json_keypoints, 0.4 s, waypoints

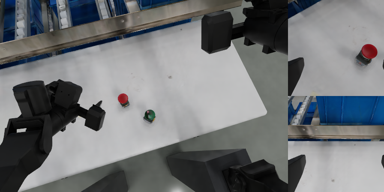R 355 -240 436, 78 3 -63, 2 -100 -2, 86. L 354 120 204, 52 -47 -72, -66 -75 1, 86. Camera 148 4 746, 28 -9 -95, -28 -96 1
{"right": {"points": [261.2, -243.1, 511.4, 353.8, -187.0, 437.4, 355.6, -292.9, 435.2]}, "left": {"points": [291.4, 175.8, 290.2, 318.6, 80.0, 204.8, 388.5, 159.7, 203.5]}}

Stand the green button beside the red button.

{"right": {"points": [261.2, -243.1, 511.5, 353.8, -187.0, 437.5, 355.6, -292.9, 435.3]}, "left": {"points": [323.4, 155.5, 172.1, 351.0, 59.9, 86.7, 420.4, 140.0, 85.2]}}
